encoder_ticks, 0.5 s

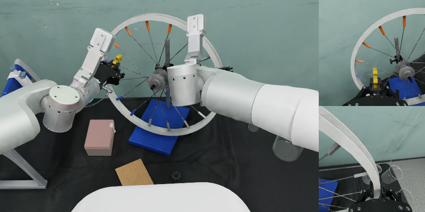R joints 104 8 -115 -69 137 17 -75, 658 -108 306, 77 -40 -51, -22 -90 37, 14. L joints -98 52 107 -97 -88 13 24, 646 180 331, 92 -25 -31, -34 -89 -30, 9. Camera -8 4 890, 67 6 -74, 5 -100 -3
3232,2144,741,1259,3602,2236,1191,14,932,2644,3265,939,1042,2200,2324,9

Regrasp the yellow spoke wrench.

3251,2193,791,1151,3613,2175,1174,66,1026,2738,3281,875,1129,1951,2227,0
